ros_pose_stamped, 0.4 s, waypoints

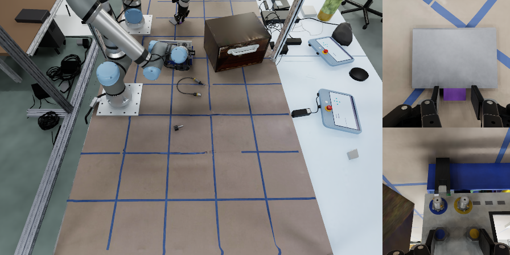R 396 -97 138, 6 81 -58, -100 7 0, 56. L 353 402 16, -19 24 -95, 77 64 0, 43. Camera 436 -1136 1006, 0 49 -87, 100 -1 0
right_pose: {position: {x: 0.3964, y: -0.0966, z: 0.1378}, orientation: {x: -0.605, y: 0.651, z: 0.311, w: 0.335}}
right_gripper: {position: 0.0563}
left_pose: {position: {x: 0.3531, y: 0.4020, z: 0.0157}, orientation: {x: -0.421, y: -0.894, z: -0.067, w: 0.140}}
left_gripper: {position: 0.0426}

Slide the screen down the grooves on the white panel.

right_pose: {position: {x: 0.3966, y: -0.0968, z: 0.1377}, orientation: {x: -0.605, y: 0.651, z: 0.312, w: 0.335}}
right_gripper: {position: 0.0161}
left_pose: {position: {x: 0.3529, y: 0.4017, z: 0.0170}, orientation: {x: -0.422, y: -0.893, z: -0.065, w: 0.142}}
left_gripper: {position: 0.0308}
